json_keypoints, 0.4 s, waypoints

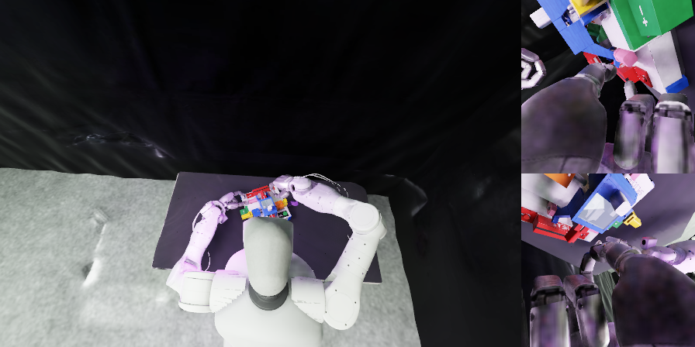R 508 -13 195, -9 33 -94, -93 -37 -4, 0, tips -32 -91 190, -30 -95 189, -18 -75 99, 1 -78 91, 19 -87 80. L 513 143 79, 15 -87 -47, 89 33 -32, 21, tips -42 81 195, -40 109 196, -17 75 101, 3 76 93, 21 82 84. Camera -86 36 1324, 53 2 -85, 8 -100 2
{"right": {"points": [519.2, -52.1, 307.9, 517.4, -8.8, 195.5, 498.8, -16.3, 194.7], "thumb": [-32.4, -91.4, 190.5], "index": [-30.5, -94.9, 189.2], "middle": [-17.6, -74.7, 98.9], "ring": [1.1, -78.3, 90.5], "little": [19.3, -86.8, 80.1]}, "left": {"points": [494.6, 247.4, 134.5, 531.2, 149.6, 72.0, 495.1, 136.2, 85.0], "thumb": [-42.0, 80.9, 195.4], "index": [-40.3, 109.3, 195.5], "middle": [-16.6, 74.8, 100.8], "ring": [2.8, 75.5, 92.7], "little": [20.6, 82.5, 84.1]}}

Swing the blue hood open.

{"right": {"points": [554.7, -35.7, 297.9, 563.9, -7.4, 181.2, 545.7, -15.7, 179.5]}, "left": {"points": [494.7, 247.4, 134.5, 531.9, 149.8, 71.7, 494.4, 135.9, 85.2], "index": [-40.1, 108.8, 195.2]}}
